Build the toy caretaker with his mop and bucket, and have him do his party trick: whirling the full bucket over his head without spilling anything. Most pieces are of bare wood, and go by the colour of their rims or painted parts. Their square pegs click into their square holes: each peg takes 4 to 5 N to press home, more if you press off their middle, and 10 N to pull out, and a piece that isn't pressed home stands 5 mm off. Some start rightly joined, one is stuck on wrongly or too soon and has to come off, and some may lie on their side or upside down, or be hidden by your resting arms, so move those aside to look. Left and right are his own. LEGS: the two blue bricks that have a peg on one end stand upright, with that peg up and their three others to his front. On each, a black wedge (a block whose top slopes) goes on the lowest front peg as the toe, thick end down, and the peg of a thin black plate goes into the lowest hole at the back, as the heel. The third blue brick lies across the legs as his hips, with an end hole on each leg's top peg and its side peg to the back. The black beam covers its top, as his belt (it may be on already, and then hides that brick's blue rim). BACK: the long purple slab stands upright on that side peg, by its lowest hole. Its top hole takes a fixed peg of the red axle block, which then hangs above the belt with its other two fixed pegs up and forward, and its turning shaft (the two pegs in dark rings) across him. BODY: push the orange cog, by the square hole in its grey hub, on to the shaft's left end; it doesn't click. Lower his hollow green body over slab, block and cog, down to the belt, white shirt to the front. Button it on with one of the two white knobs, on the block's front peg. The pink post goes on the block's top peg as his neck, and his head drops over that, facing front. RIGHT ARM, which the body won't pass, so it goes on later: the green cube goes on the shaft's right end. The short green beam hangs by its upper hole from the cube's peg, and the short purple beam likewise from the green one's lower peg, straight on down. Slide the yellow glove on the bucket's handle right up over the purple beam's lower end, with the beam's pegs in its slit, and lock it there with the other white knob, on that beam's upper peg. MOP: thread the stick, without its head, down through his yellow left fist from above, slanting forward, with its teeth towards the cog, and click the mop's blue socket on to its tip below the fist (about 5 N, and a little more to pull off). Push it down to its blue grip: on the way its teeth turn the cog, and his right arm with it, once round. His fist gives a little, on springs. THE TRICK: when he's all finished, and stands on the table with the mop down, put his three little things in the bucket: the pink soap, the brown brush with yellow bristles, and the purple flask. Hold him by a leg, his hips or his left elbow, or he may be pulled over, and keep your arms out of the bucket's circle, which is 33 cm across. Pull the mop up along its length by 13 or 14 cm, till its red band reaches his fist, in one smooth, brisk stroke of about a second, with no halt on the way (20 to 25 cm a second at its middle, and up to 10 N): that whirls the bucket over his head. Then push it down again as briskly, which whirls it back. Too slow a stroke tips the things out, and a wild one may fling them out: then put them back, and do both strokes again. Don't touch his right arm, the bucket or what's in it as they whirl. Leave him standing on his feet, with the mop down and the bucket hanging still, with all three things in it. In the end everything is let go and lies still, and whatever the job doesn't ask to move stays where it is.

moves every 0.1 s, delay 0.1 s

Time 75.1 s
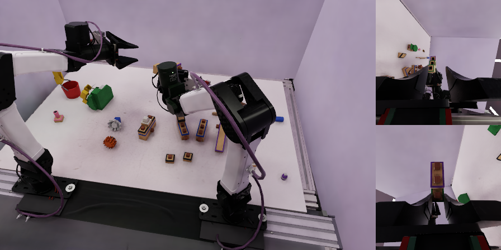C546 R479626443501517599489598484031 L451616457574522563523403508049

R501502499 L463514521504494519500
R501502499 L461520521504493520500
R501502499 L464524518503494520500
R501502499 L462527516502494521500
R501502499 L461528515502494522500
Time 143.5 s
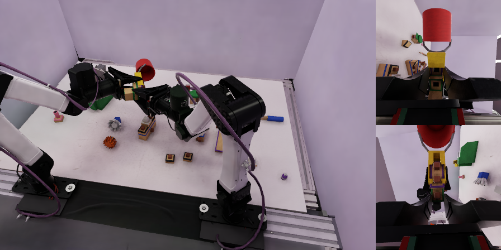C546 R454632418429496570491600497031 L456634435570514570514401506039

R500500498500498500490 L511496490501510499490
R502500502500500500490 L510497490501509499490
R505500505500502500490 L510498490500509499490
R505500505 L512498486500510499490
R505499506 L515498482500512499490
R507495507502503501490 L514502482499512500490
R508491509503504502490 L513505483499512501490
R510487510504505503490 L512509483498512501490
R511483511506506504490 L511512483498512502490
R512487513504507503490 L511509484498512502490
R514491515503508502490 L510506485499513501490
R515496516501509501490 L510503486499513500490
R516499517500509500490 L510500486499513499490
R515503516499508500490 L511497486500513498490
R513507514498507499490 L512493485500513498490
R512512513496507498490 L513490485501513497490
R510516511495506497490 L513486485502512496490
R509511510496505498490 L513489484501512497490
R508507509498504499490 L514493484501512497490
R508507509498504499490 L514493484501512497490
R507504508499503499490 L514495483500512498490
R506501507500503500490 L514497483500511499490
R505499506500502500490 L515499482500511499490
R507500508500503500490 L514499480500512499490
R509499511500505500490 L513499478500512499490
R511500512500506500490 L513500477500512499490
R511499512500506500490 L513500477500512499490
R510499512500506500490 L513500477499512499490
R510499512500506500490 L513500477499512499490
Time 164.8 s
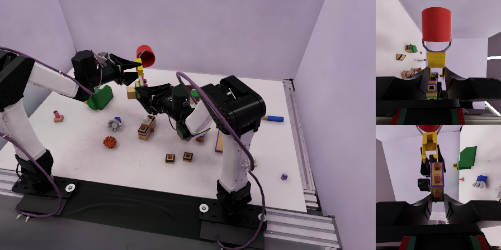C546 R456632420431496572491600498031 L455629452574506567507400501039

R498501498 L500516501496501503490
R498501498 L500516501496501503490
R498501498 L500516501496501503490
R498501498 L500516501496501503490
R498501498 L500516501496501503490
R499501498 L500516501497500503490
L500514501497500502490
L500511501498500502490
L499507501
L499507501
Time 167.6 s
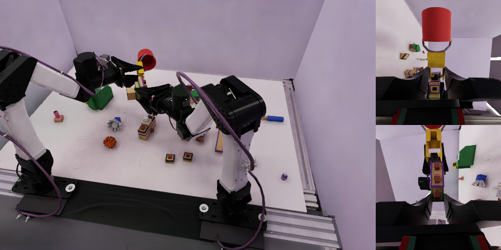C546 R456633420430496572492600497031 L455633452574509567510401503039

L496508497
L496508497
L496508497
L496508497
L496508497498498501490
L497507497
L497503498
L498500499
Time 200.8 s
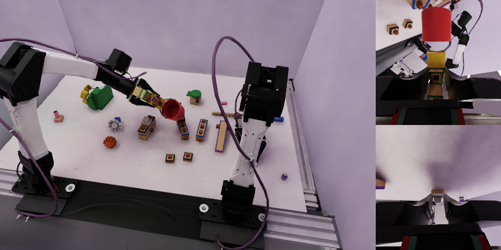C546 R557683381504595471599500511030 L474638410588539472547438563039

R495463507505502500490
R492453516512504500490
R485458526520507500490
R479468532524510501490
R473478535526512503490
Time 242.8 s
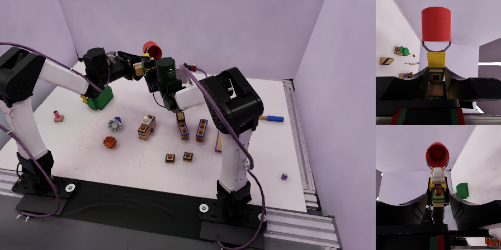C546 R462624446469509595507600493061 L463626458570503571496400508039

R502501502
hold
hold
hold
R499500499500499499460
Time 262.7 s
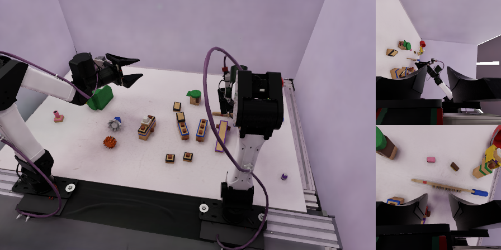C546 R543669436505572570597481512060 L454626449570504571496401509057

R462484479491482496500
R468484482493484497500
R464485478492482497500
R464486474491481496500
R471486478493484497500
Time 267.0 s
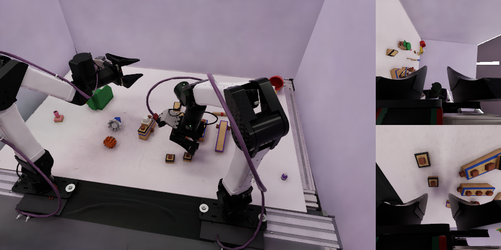C546 R503672387477597505521500598060 L454626449570504571496401509057

R500498496
R500498497
R500498498
R500498498
R500498498
R500498498
R500498498
R500498498
R500498498
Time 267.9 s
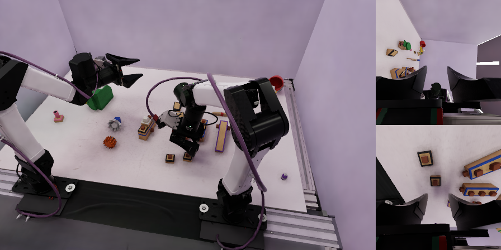C546 R503672386477597503520501598060 L454626449570504571496401509057

hold
hold
hold
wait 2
R495509499501500500500
R491515497502500501500
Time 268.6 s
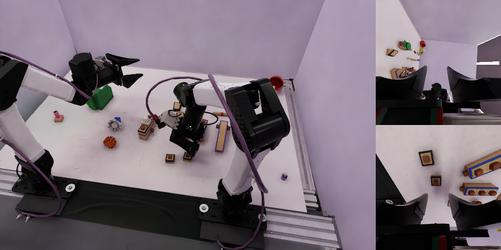C546 R503671385477597503520501598060 L454626449570504571496401509057

R488519497503500501500
R488517503504501502500
R490513510505502502500
R492512512504503501500
R494512511503503501500
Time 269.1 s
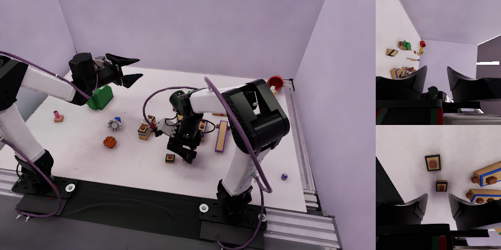C546 R500677382476597504518500598060 L454626449570504571496401509057

R495514508
R496514507
R496514507
R496511508
R498509507
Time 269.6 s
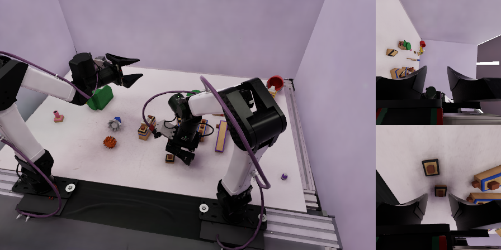C546 R499681383475597504519500598060 L454626449570504571496401509057

R498506507
R499505506
R499504505
R500505505
R500505505
R500505505
R500505505
R500505504
R500505504
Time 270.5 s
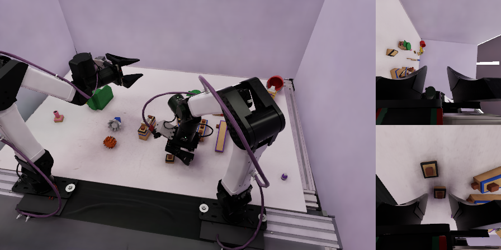C546 R498681384475597505519500598060 L454626449570504571496401509057

R500504504
R500503504
R500503504
R501503504
R501502504
R500502504
R500502504
R501502504
R501502503
R500502504
R501502504
R501502503
R501502503
R501502504
R501502504
R500502504501501499460
R500502504501501499460
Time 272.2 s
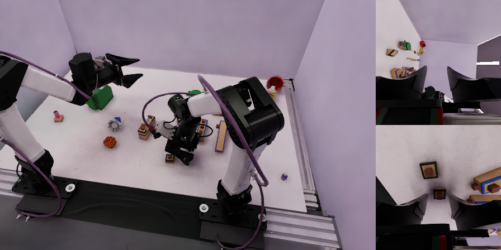C546 R498682384475597505519500598050 L454626449570504571496401509057

R501502504501501499470
R501502504501500499490
R501502503501500499490
R501502504501501499490
R500491504 L501507502496503506505
R500479505 L503514505492505513500
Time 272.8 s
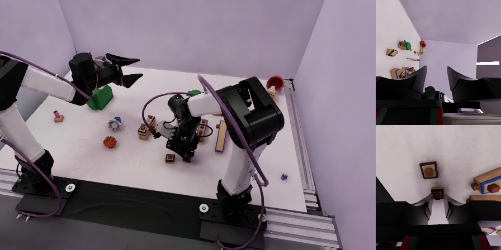C546 R498682384475597505519500598030 L454626449570504571496401510058

R497466510503503500490 L502517504488507517500
R492453518506506502490 L501520500486508520500
R492456520508506503490 L499522494487508517500
R488465527510511505490 L496522486484509518500
R487476532512514507490 L494519481483511518500
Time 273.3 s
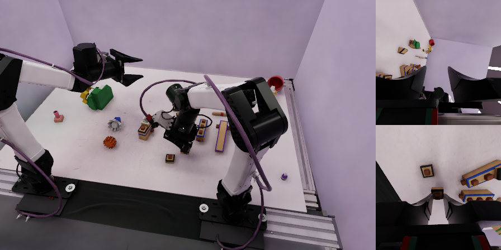C546 R495671387472596510523497597030 L455631451572526565515404522061

R482478541514518509490 L490511474482513518500
R477475551518520512490 L487504468482514517500
R474471558520521515490 L489504469485512513500
R472470560520521516490 L493505474489509509500
R472470560520521518490 L496507480493506505500
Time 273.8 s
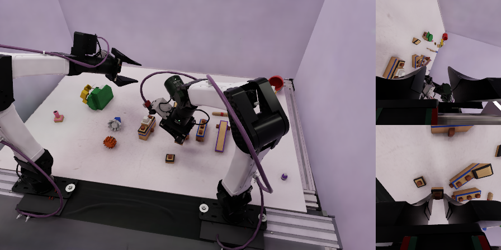C546 R490667396466591524540490591030 L452632447572546552532412534061

R472470561519521518490 L497505485495504503500
R472470561519521520490 L498500490498503501500
R471469561519521520490 L499497492
R470468561520521522490 L499495493
R470466561520520523490 L499494494
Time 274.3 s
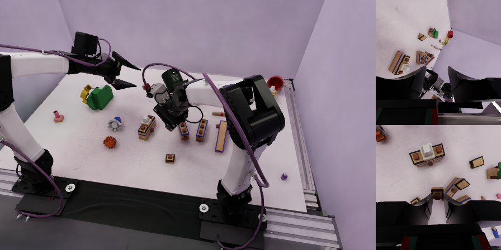C546 R481663411457578546562488578030 L451635444572552547537415538061

R470465559520519524490 L499495494
R471466556520518525490 L499494494
R471466553519518526490 L499494494
R472467549519517527490 L499494494
R474469544517516527490 L499494494
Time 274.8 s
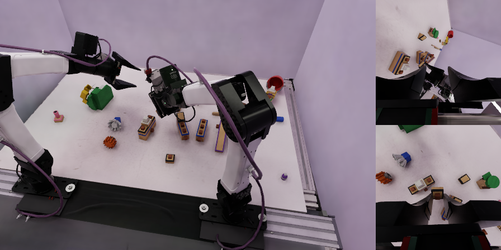C546 R471657426451558565577495563030 L451635444572552547537415538061

R477470540517516527490 L499494495
R479469537516515528490 L499494495
R481466535516514529490 L500495496
R483463532516513530490 L500496498
R485461529516513531490 L500497498
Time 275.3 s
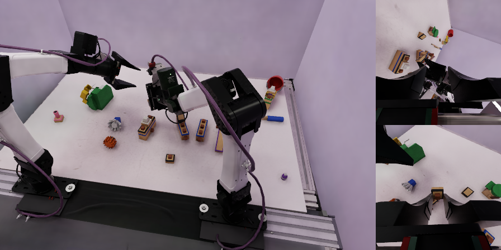C546 R464654434448539576584509553030 L451634443572552546537415538061

R486459525516512531490 L500497498
R488459522515511531490 L500497498
R492463518513509525490 L500497498
R496463515513508524490 L500497498
R498465513512507522490 L500497498
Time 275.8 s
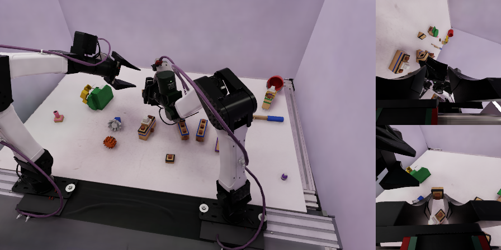C546 R459647440447516584583529547030 L451634443572552546537415538061

R498468511511506521490 L500497499
R499473510509506517490
R500474507509505516490
R501474506509505516490
R502475505509505517490
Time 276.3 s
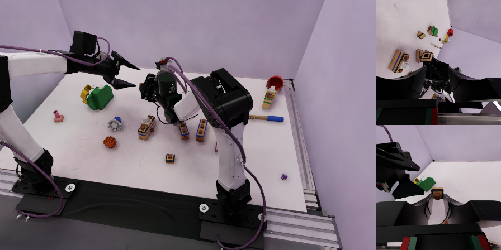C546 R457642441448503585579539547030 L451633442573551546537415537061

R502476506509505517490
R503478505508505514490
R503480505507505511490
R504482505506504508490
R505484505506504506490
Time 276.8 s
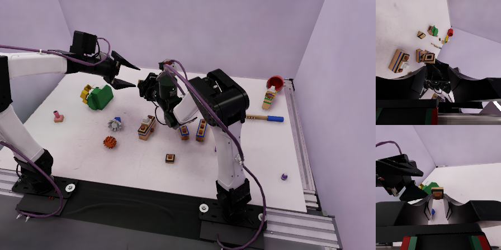C546 R456639442449494586575547547030 L451633442573551546537415537061

R505487505505504505490
R505488505505504504490
R505489505504504504490
R505490505504504504490
R505490505504504504490
R505490505504504504490
R505489505504504504490
R505490505504504504490
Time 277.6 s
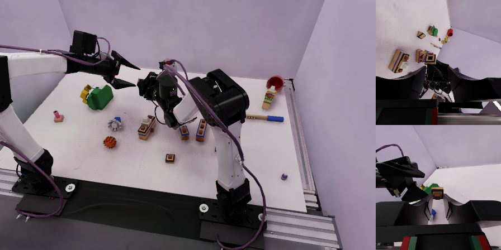C546 R456638442450493586574547547030 L451633442573551546537415537061

R504490504504504503490
R504492504504503503490
R503493504503503502490
R503493503503502502490
R503493503503502502490
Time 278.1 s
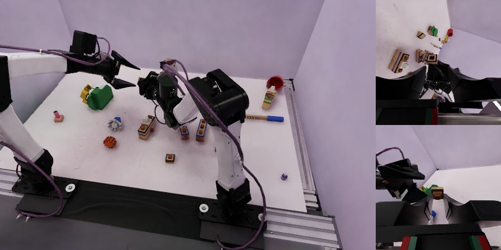C546 R457637442451491587574548547030 L451633442573551546537415537061

R503493503503502502490
R503493503503502502490
R503493503503502502490
R503493503503502502490
R503494503503502502490
R503496503502502501490
R502497502
R502498502
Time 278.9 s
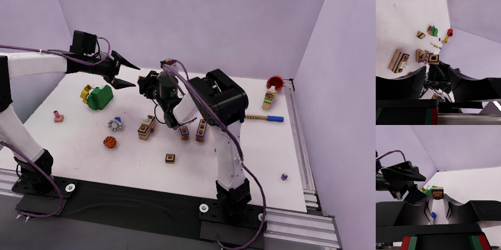C546 R457636442452489587574548547030 L451633442573551546537415537061

R502498502
R501498501 L504508503500498500500
R501498501 L508514506
R501498501 L511519508500497499500
R501498501 L510520508499496499500
R501498501 L511519507499497499500
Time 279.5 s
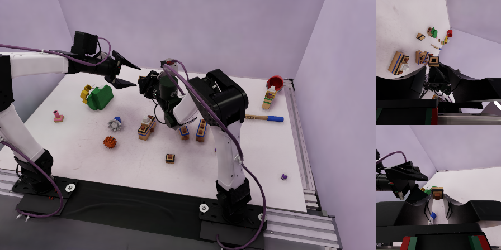C546 R457636443452489587574548547030 L452635445572550547536414536061

R501498501 L512517504
R501498501 L512518504
L511518504498498501500
L511516504
L511513504
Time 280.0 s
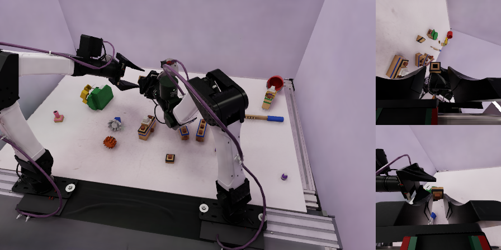C546 R457636443452489587574548547030 L455638446572551547536414537061

L511510504
L509507504
L508504504
L507502503
L506501503
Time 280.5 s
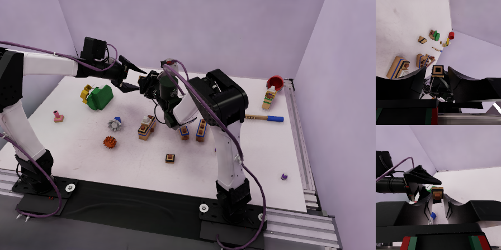C546 R457636443452489587574548547030 L456641447571552547537415538061

L506501502
L506501502
L506501502
L506501502
L506501502
L506501502
L503502501
L501502501
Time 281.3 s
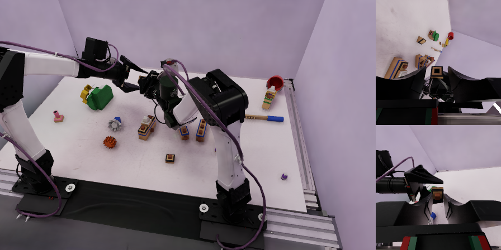C546 R457636443452489587574548547030 L458641447571551548536415538061

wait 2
L499502500
L500502500
L500502499
L499502499
L500502499
L500502499
L500502499
L500502499
L500502499
L500502499
L500502499
L499502499499500500460
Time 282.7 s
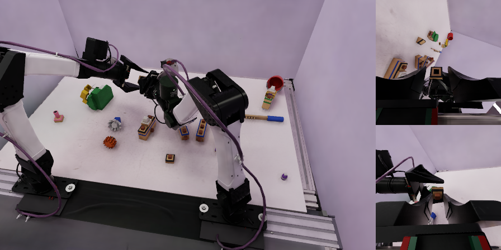C546 R457636443452489587574548547030 L458640448571551548535414538061

L499502499499500500460
L499502499499500500468
L499502500500500500490
L499502500500500500490
L499502499500500500490
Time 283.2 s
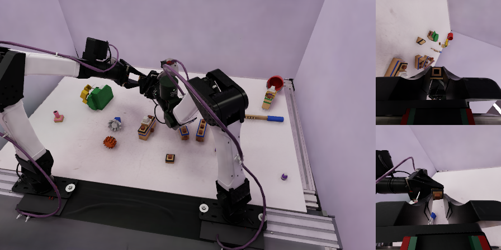C546 R457635443453488587574548547030 L458640448571551549535414538030

L499502499
L499502499
L499502499
L499502499
L499502499
L499502499
L499502499
L499502499
L499502499
L499502499
L499502499
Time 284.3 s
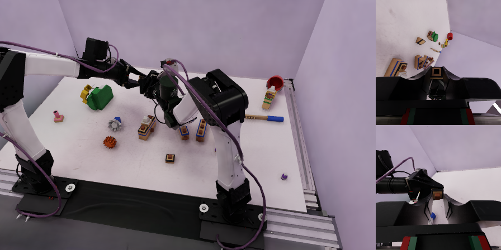C546 R457635443453488587575547547030 L458640448571550549535414538030

L499502499
L499502499
L499502499
L499502499
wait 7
R500499500500500501520
R500499500500500501520
R500499500500500501517
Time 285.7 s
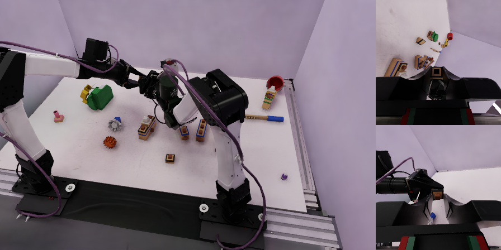C546 R457635443453488587574548547048 L458642447571551548535415539030

L501497501
R500502499 L501496502
R500502499 L501495502
R500503499 L501495502
R505504490 L501495502
R510506480 L501495502
R522509471498501498500 L501495503
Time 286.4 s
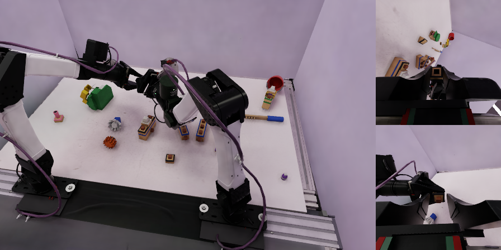C546 R458634443453487587574548547049 L457642447571552548536415540030

R531512464497501497500 L501495502
R533511467496501496500 L501495502
R535517484491502493500 L500489493506503499490
R538526501486504489500 L497484483510506498490
R534542516479505484512 L495479474515509498490
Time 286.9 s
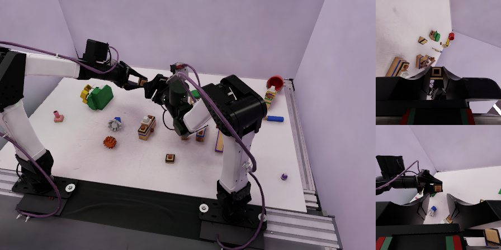C546 R469631434455488588575548545049 L457643446571553547537415539030

R526555522473504481512 L495471470519511496490
R516557525471503481509 L497466471522512495490
R514556525470502481500 L498468471522512495490
R517563522469503480500 L500476479517510496490
R520570518466503479500 L503481488512507496490
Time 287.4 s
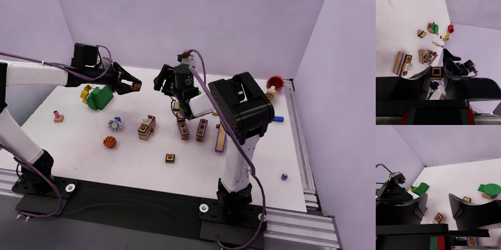C546 R476637444461511591583546530061 L454638436575545548539411522030

R524570512466503480500 L505485496508505497490
R526564508466502480500 L505489498506504497490
R530560502466502481500 L504490498505503497490
R531557497466502482500 L505490498505503497490
R533554490465502483500 L504490498504503497490
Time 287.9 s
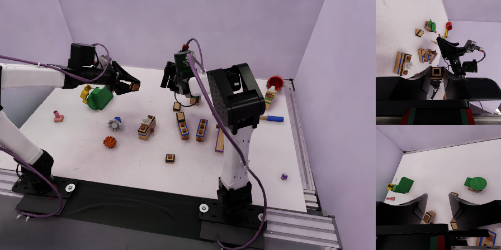C546 R484649454472546584592537511061 L454636434577542548539409516030

R534553485465501484500 L504490498504503497490
R536549479464501484500 L504490498504503497490
R537546475464501485500 L504490498504503497490
R538542469463501486500 L504490498504503497490
R538539464463501487500 L504491498504502497490
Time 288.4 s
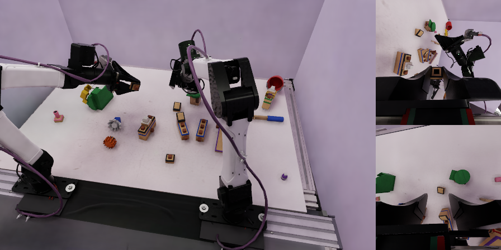C546 R494655454483571568596526497061 L454636434577542548539409515030

R538536458463501488500 L504490498504502497490
R537534453462501489500 L504490498504502497490
R535533448461501490500 L504490498504502497490
R534532445461501491500 L504490498504502497490
R530534442462500492500 L504490499504502497490
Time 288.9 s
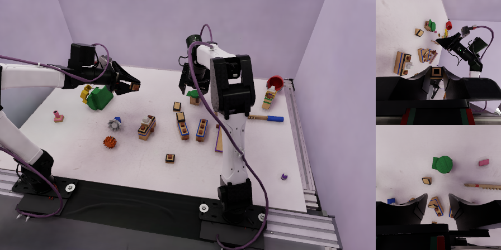C546 R506659447493590544598515485061 L454636434577542548539409515030

R526533442464500493500 L504490498504502497490
R521531446468500494500 L504490498504502497490
R514525457475499496500 L504490498504502497490
R512522463478499497500 L504490499504502497490
R511519467481499497500 L504490499504502497490
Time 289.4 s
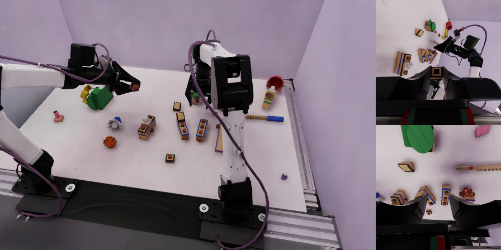C546 R511664436498598521598506481061 L454636434577541548539409515030

R511519469481500497500 L504490498504502497490
R511519469482500497500 L504491498503502497490
R510519470482500498500 L503492498503502498490
R510518471483500498500 L503492497503502498490
R509518471483500498500 L503492497502502498490
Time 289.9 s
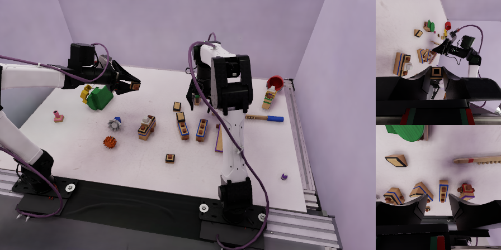C546 R513666432499599514598503480061 L454635434578540548539409514031

R509518472483500498500 L503492497502502498490
R508516474484500498500 L503492497502502498490
R507515476486500498500 L503492497502502498490
R506513478487500498500 L503492497502502498490
R506511480488500499500 L503493498502502498490
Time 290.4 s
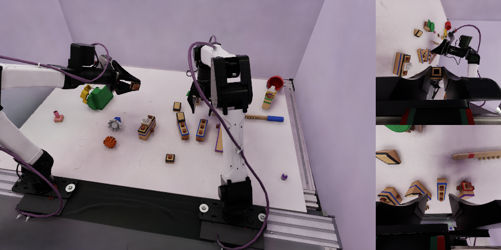C546 R514667430500600509598502479061 L454635434578540548539409514031

R506511480488499499500 L502494499502501498490
R505511480489499499500 L502495500
R506512481489499499500 L501496501
R506511481489500499500 L501497500
R505511481489500499500 L500498501
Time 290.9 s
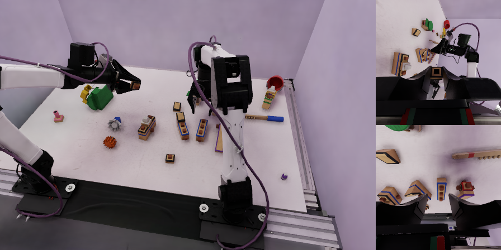C546 R514667430500600508598502479061 L455634434579538548538408512031

R506511481489500499500 L500498501
R506511481489499499500 L500498501
R506512481489499499500
R506511481489499499500
R506511481489500499500
R506512481489500499500
R506511481489500498500
R506512481489499498500
R506512481489499498500
R505511481489499499500
R505512481489499499500
R505511481489499499500
R505511481489499499500
R505511481489499499500
R505511481489500499500
R505511481489499499500
R506520482489500499500
R507527482490500499500
R508530482490500499500
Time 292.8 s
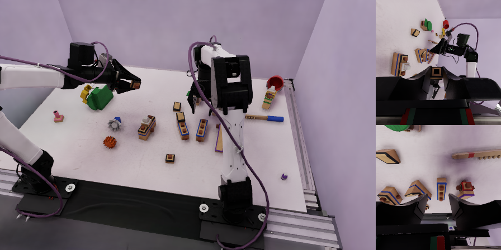C546 R514667430500600508598502479061 L455633434579538548537408512031

R508535480489500499500
R507533480489500499500
R506531481489499499500
R506531480488499499500
R506530479488499499500
